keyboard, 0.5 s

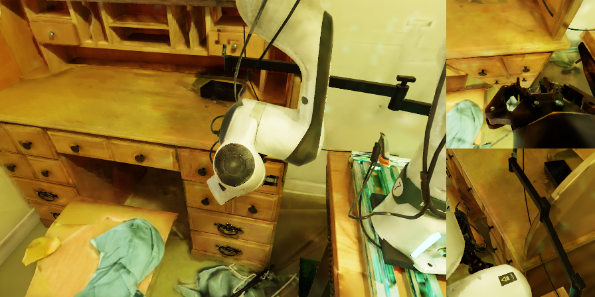R 87 535 554, 20 72 66, 96 0 -29, 62. Camera 509, 0 61 79, 100 0 0

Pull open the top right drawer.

> d4 f14 i1 q3 l1
